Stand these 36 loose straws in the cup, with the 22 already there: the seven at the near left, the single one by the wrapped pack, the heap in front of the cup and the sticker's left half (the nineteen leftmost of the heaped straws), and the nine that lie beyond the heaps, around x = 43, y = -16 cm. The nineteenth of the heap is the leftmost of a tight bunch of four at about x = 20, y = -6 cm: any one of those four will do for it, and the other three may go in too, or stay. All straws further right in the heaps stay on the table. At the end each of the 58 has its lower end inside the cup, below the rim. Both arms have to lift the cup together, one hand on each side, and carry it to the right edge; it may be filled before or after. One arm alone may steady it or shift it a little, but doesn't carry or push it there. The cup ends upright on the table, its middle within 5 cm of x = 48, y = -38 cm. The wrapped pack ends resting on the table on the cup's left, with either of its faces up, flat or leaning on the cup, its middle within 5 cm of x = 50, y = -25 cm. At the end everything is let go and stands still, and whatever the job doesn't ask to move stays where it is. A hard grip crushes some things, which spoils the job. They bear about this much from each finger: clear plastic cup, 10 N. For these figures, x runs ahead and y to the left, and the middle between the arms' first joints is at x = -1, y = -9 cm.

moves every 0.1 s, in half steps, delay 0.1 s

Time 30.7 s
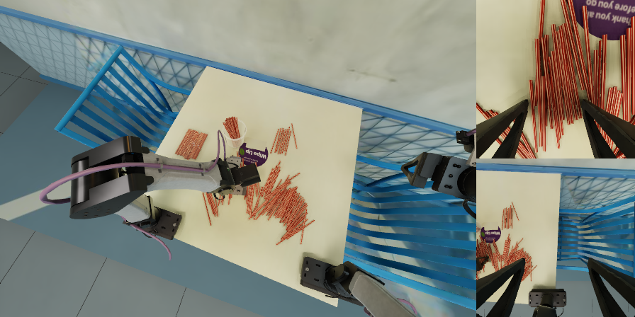C569 R602600276514588545596499472090 L489677290504597525599500485074

L491514494497500505494
L492514492497500505494
L492514492495500505494
L490514492495500505494
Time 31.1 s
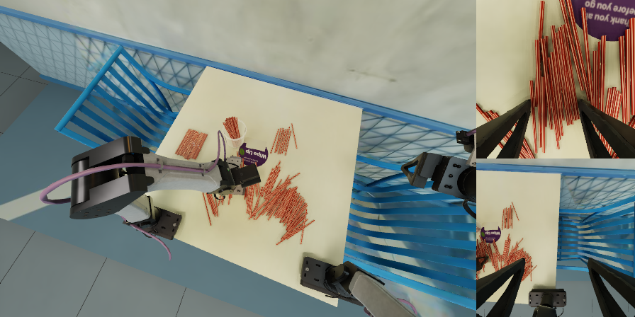C569 R602600276514588545596499472090 L489677290504596526599500485065

L490514492495500505494
L490514492495500505494
L490514492493500505494
L490514492493500505494
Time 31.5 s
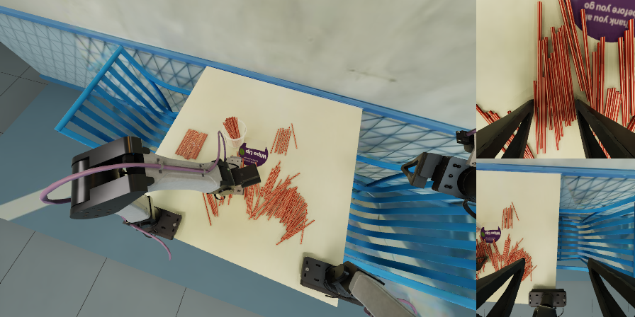C569 R602600276514588545596499472090 L489677290504596527599500485056

L490514490493500505494
L488514489493502505494
L490514490493500505494
L488514489493500505494
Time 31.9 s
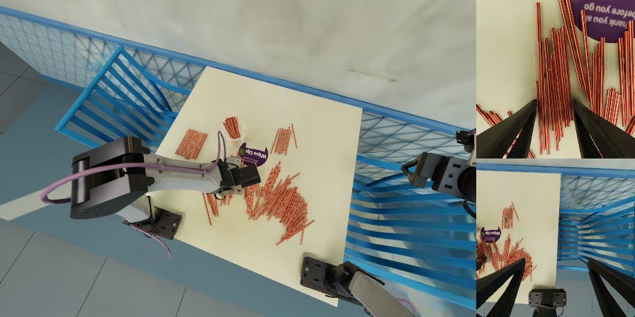C569 R602600276514588545596499472090 L489677291504596527599500485048

L490514488493502505494
L490514488493500505494
L488514487491500504494
L488514487491500504494
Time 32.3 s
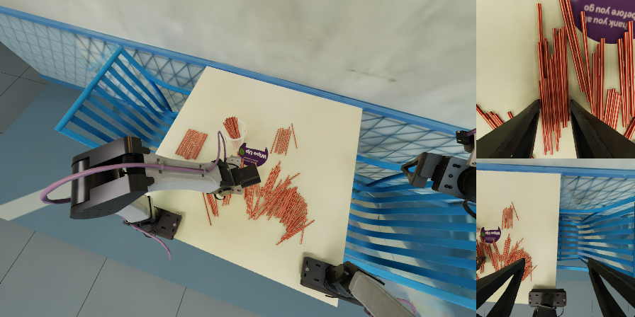C569 R602600276514588545596499472090 L489677291504596527599500485040

L490514488491500504494
L490514488491502504494
L490514488490502506494
L490514488491502504494
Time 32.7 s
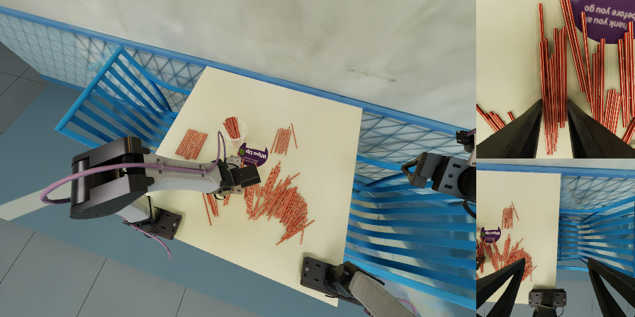C569 R602600276514588545596499472090 L489677291504596528599500485033

L491514486491502504494
L491514486491502504494
L491514486490502506495
L490514488490502506507
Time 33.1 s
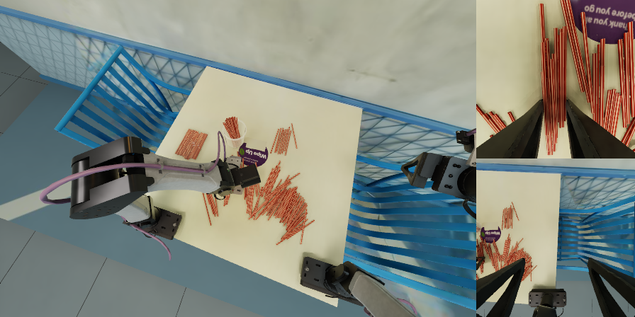C569 R602600276514588545596499472090 L489677291504596528599500485031

L494502489491502504500
L498488491493502503500
L498458491493498503500
L498428491493496503500
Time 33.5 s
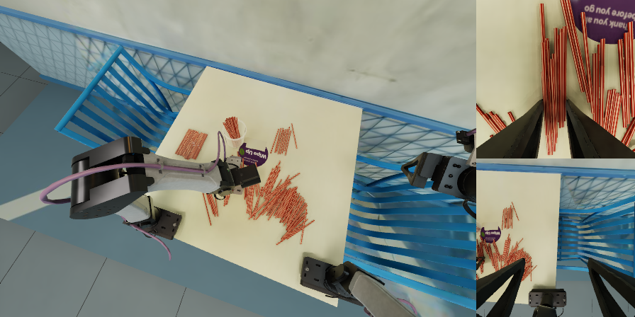C569 R602600276514588545596499472090 L489677291503596527599501485030

L501392496496480499500
L507366504499464496500
L500362508499454496500
L487368512500448502500
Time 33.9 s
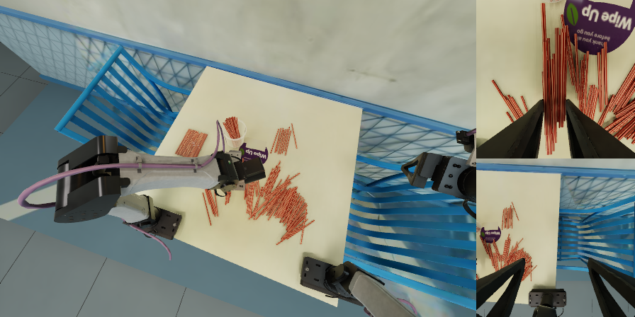C569 R602600276514588545596499472090 L491663291502596527600499495030

L474382517499448506500
L469386522500448508500
L468422517500462508500
L470456508500476510500
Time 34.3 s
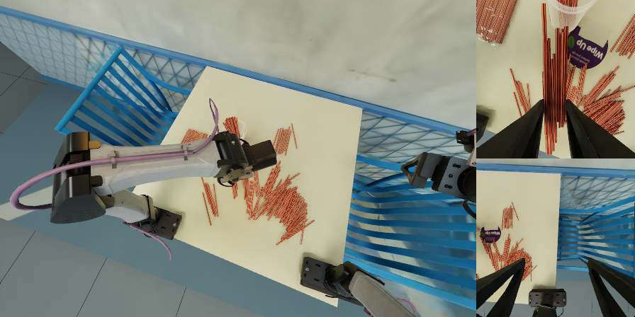C569 R602600276514588545596499472090 L493646294498596527598497519030

L470484497498488510500
L480488500498494508500
L489488502
L491488504
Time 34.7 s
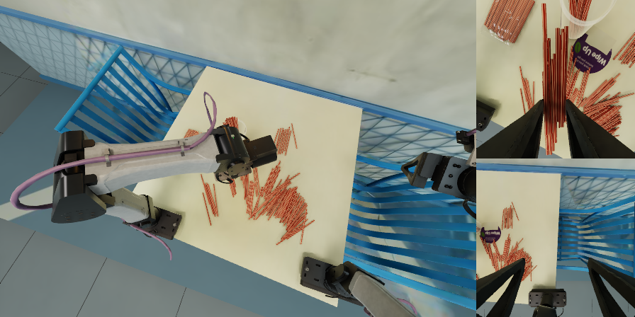C569 R602600276514588545596499472090 L490644294493596526597500525030

L493488505
L493488505
L493488505
L493488505
L495488503
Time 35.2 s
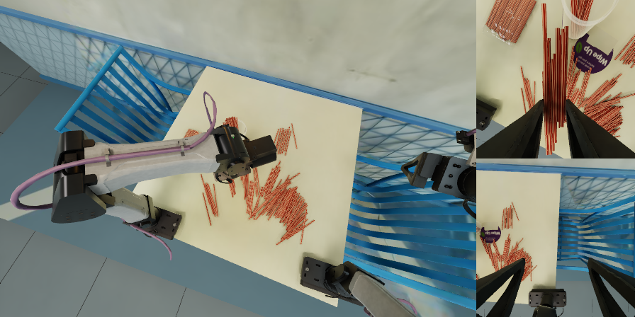C569 R602600276514588545596499472090 L489644294492596525597501525030

L499488504
L502490502
L502494502
L502494502
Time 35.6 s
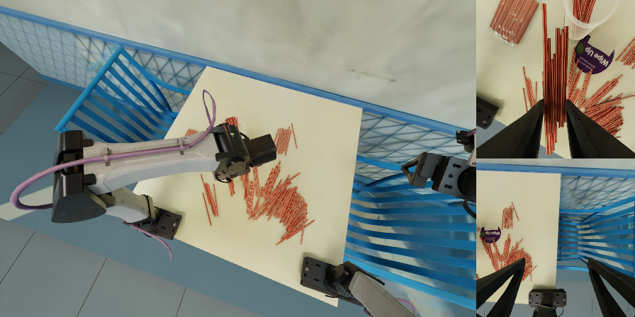C569 R602600276514588545596499472090 L489643294491596525597502526030

L503494503
L503494503
L503494503
L503494503
L503494503
L502496502
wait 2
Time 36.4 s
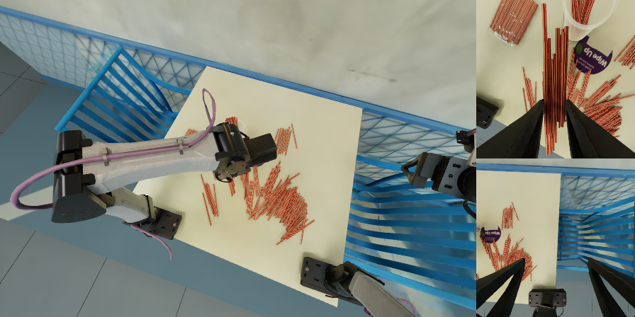C569 R602600276514588545596499472090 L489642294492596526597501526030

hold
L500500520
L497500540
L498500567
L501502580
L506502575502508500500
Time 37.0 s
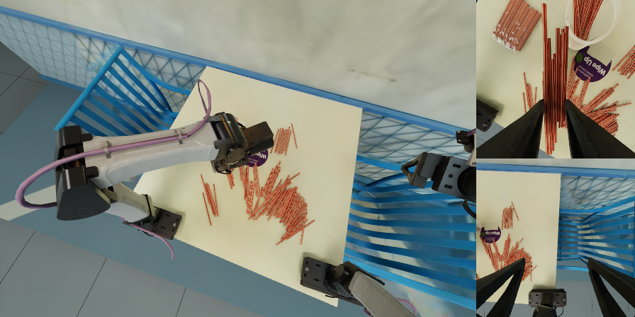C569 R602600276514588545596499472090 L487642301490596525595502530030

L510502576502510498500
L510502578502512498500
L509502588502512498500
L510504566500510498500
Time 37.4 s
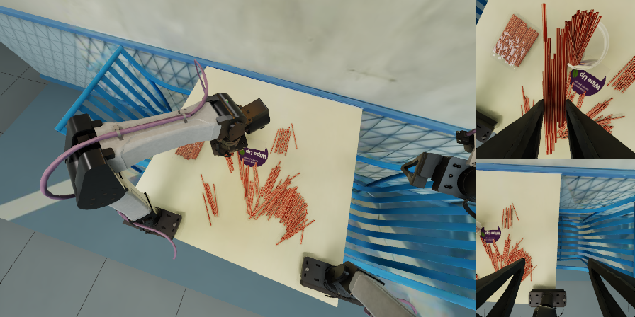C569 R602600276514588545596499472090 L486642314490596526595502531030

L511504564500512498500
L512502568500512498500
L513502583500510498500
L511504564500508498500
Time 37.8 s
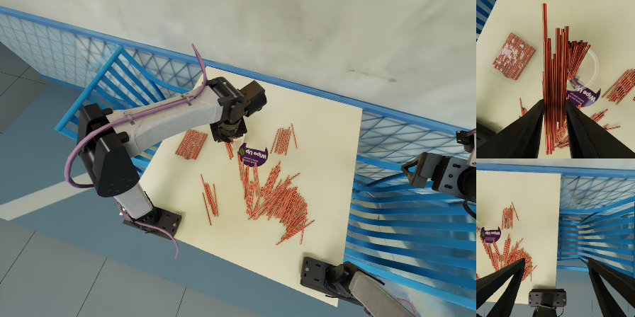C569 R602600276514588545596499472090 L486641328490596527595502530030

L507506561498510498500
L509506563498510500500
L511504580498510498500
L508506559498508498500
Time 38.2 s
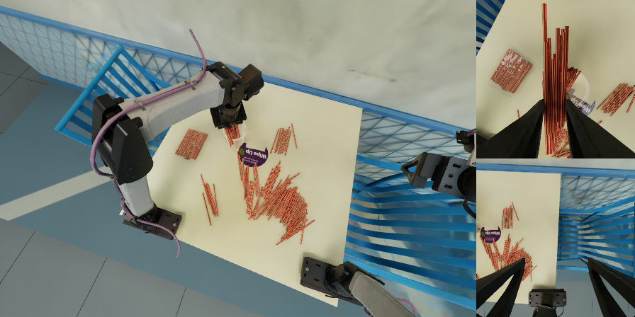C569 R602600276514588545596499472090 L486641338490595528595501530030

L504510556496510499500
L508508559496510499500
L514508567497510497500
L509516570497510497500
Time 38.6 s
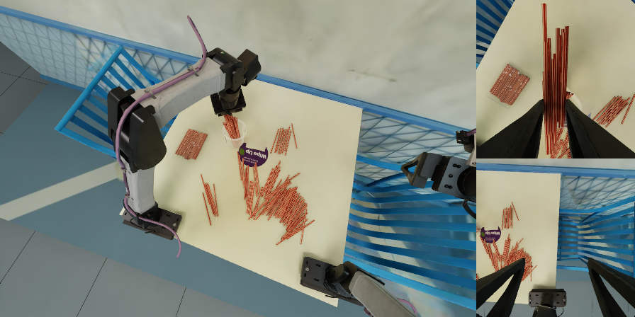C569 R602600276514588545596499472090 L485641350490595529595501530030

L502520568496508499500
L506516559500510500500
L510514549504510501500
L512502527517510506500
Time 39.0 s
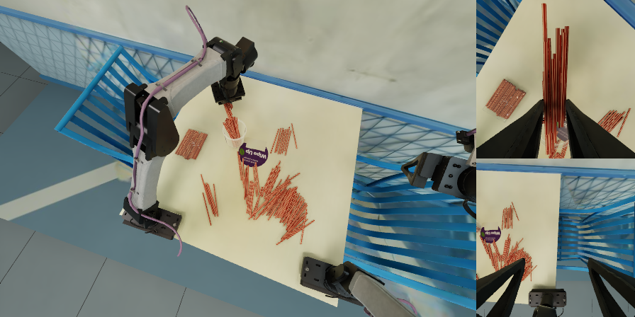C569 R602600276514588545596499472090 L484643362489595530595501530030

L513488515533508509500
L511480505545506512500
L521456498555508510500
L528432502564506506500
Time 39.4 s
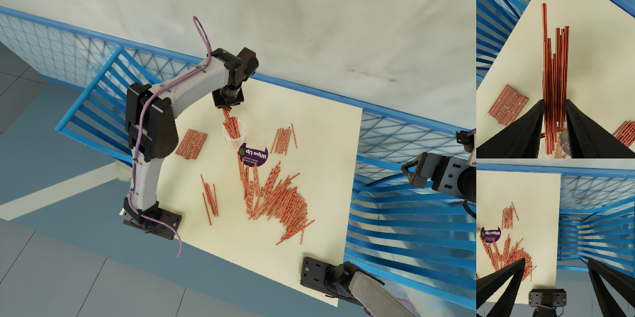C569 R602600276514588545596499472090 L483647361481591537596508528030

L529426506571504503500
L524436501569502503500
L522446495569500505500
L523454491569498505500
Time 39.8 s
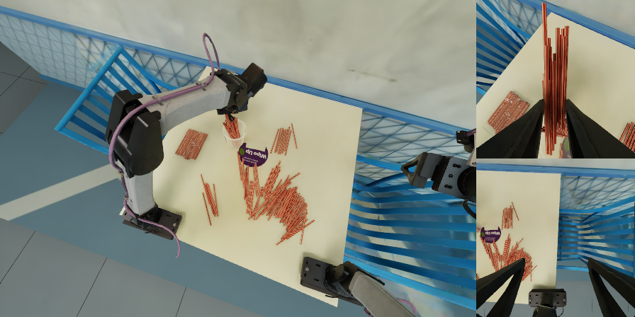C569 R602600276514588545596499472090 L485642357478577560597509524030

L523456487569498503500
L524460483569498501500
L523462480569498501500
L522470476569498501500
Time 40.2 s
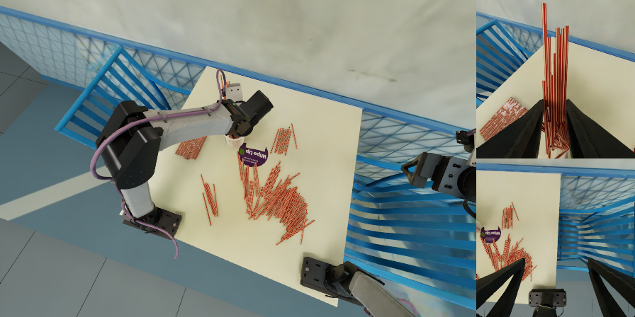C569 R602600276514588545596499472090 L487642352474556578596510525030

L523478470567500500500
L519478480552500497500
L521488478542502497500
L523494480538502496500
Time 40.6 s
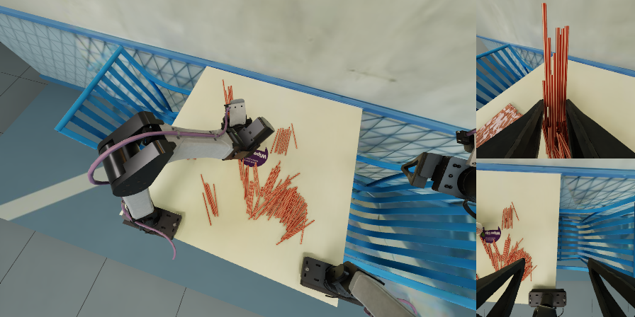C569 R602600276514588545596499472090 L489642347473532591596507526030

L517506477535500499500
L515512479531500501500
L514514481524502501500
L514520481518504502500
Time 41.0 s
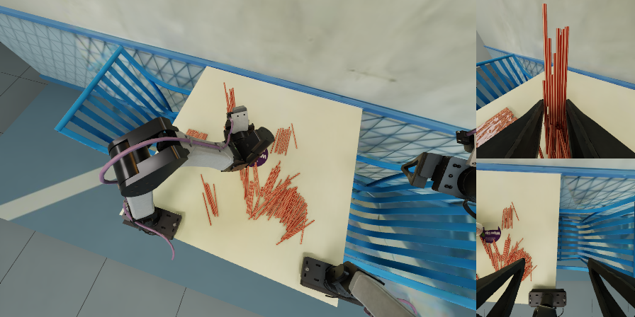C569 R602600276514588545596499472090 L490641344471513595596502529030

L514524481513506505500
L515528479509508506500
L517532477508512508500
L517534479504512509500
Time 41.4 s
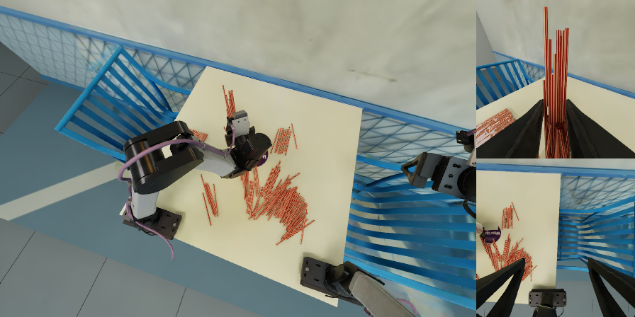C569 R602600276514588545596499472090 L490640343467505594594499533030

L516534481500514510500
L516532483495516511500
L516534485495516513500
L515534487493516513500
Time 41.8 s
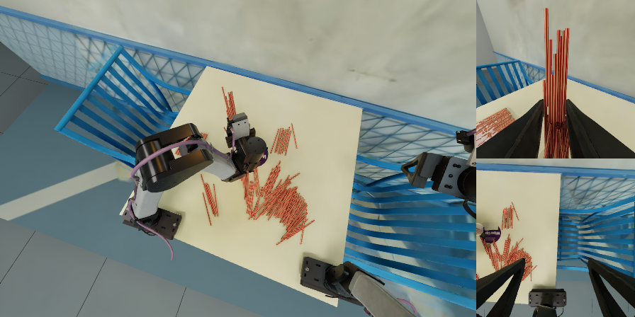C569 R602600276514588545596499472090 L490640342467502594594496533030

L515534489493514515500
L513534488493514515500
L513534488493514515500
L513534488493514513500
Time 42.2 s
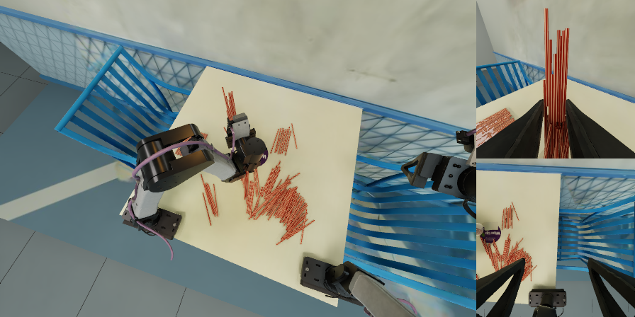C569 R602600276514588545596499472090 L490640342467501594594496533030

L513534488493514513500
L513534488493514513500
L513534488493514513500
L513534488493514513500
L513534488493514513500
L513534488493514513500
L513534488493514513500
